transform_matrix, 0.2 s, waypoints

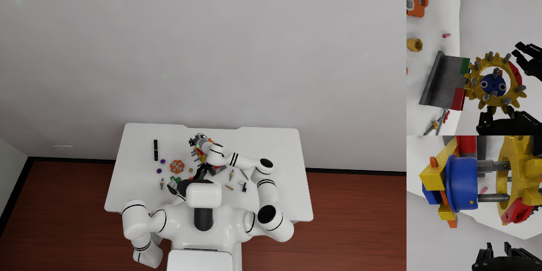R 486 76 225, 61 35 -71, -54 84 -4, 27. L 343 3 180, 84 -53 -8, 15 10 98, 35. Camera -157 -18 1373, 50 3 -87, 4 -100 -2
right matrix: -0.586 -0.537 0.606 0.486 -0.409 0.842 0.351 0.076 -0.699 -0.042 -0.714 0.225; gripper: 0.027
left matrix: 0.514 0.154 0.844 0.343 0.841 0.103 -0.531 0.003 -0.169 0.983 -0.076 0.180; gripper: 0.035

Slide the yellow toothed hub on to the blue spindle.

right matrix: -0.587 -0.538 0.605 0.486 -0.409 0.842 0.352 0.076 -0.698 -0.041 -0.714 0.225
left matrix: 0.517 0.154 0.842 0.347 0.837 0.115 -0.535 -0.007 -0.180 0.981 -0.070 0.182; gripper: 0.000
